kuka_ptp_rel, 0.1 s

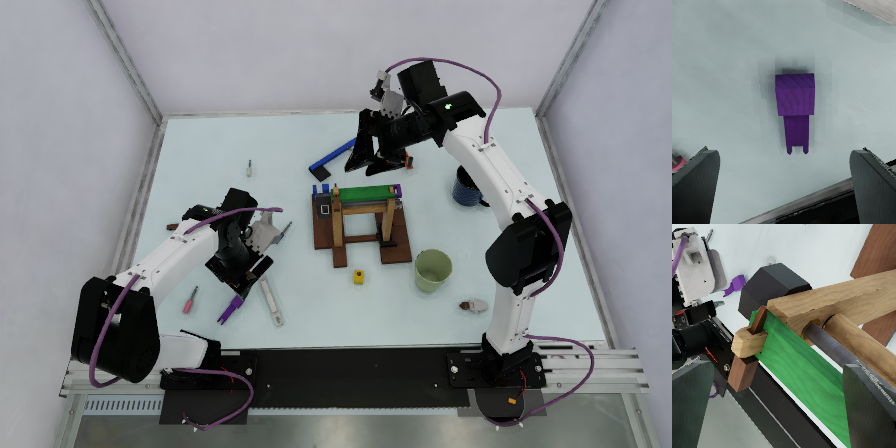R joints 24 110 114 -58 -37 22, 355 -24 262, 19 74 -65, 33 -67 -66, 59. L joints -19 76 48 -58 1 21, 178 256 68, 5 -4 -100, -65 -76 0, 60. Camera -185 7 961, 50 2 -87, 0 -100 -3

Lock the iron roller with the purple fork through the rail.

R: GRIP(59.8)
L: PTP_REL {A1 0.02, A2 -0.02, A3 -0.02, A4 -0.13, A5 -0.01, A6 -0.08}
L: GRIP(59.6)
